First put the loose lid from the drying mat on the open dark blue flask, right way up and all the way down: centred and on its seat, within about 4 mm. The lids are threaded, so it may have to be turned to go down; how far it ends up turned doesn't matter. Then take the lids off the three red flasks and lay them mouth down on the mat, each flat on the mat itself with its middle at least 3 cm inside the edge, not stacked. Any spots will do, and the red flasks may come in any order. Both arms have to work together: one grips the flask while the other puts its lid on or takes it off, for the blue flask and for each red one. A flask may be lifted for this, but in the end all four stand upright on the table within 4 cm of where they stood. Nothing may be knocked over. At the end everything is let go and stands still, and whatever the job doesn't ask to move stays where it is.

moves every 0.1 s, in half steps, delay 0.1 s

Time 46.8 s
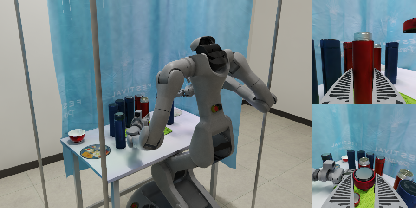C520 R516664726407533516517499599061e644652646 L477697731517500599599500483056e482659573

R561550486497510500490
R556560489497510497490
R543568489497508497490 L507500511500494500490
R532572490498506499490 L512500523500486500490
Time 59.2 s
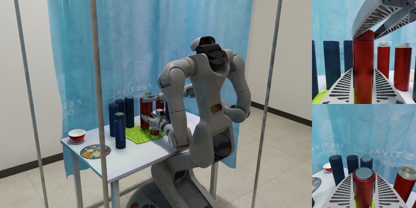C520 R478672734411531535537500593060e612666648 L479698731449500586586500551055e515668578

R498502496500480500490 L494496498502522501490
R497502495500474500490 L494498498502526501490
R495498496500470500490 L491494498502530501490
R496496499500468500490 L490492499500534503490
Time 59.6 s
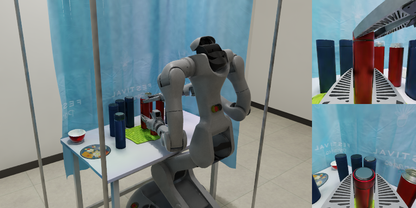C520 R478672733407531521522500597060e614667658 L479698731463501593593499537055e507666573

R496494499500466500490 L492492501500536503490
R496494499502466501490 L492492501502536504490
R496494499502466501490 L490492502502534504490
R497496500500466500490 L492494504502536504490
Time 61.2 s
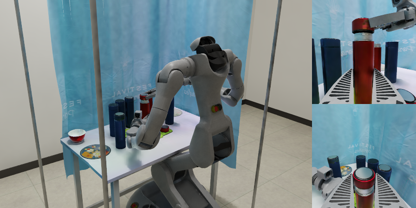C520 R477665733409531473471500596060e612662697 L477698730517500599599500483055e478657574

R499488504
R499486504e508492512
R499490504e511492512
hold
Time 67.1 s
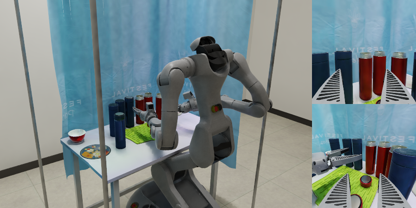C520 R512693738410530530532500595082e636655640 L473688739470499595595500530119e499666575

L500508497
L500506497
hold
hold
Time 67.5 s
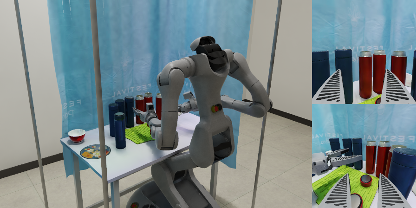C520 R513693738410530530532501595082e636655640 L473689739470500595595500530119e499666575

hold
hold
hold
hold
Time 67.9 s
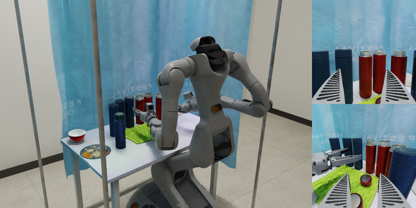C520 R513693738410531530532501595082e636655640 L473689739470500595595500530119e499666575

hold
hold
hold
hold
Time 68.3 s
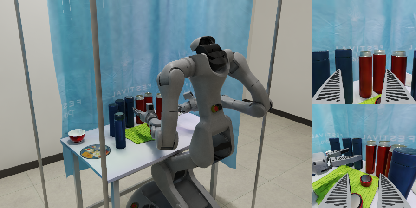C520 R513693738410531530532501595082e636655640 L473689739470500595595500530119e499666575

hold
hold
hold
hold
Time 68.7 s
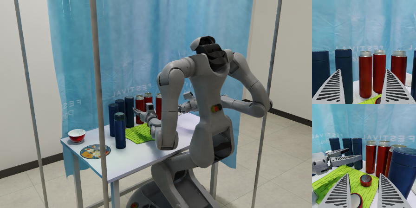C520 R513693738410531530532501595082e636655640 L473689739470500595595500530119e499666575

done
